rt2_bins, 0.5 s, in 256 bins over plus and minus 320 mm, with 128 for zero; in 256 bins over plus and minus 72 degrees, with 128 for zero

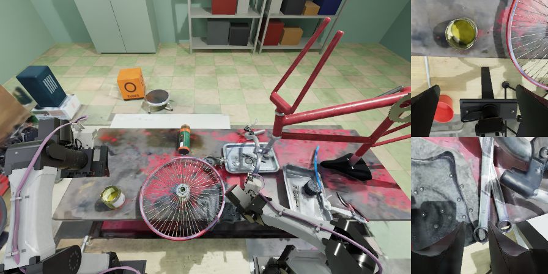R 229 -201 61, 56 -20 -80, -34 -94 0, 25. L 269 371 320, 46 0 -89, 0 -100 0, 87. Camera -51 -5 881, 65 -3 -76, -3 -100 1

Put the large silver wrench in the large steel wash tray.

0 128 128 123 127 128 129 182 128 128 128 128 128 128 0
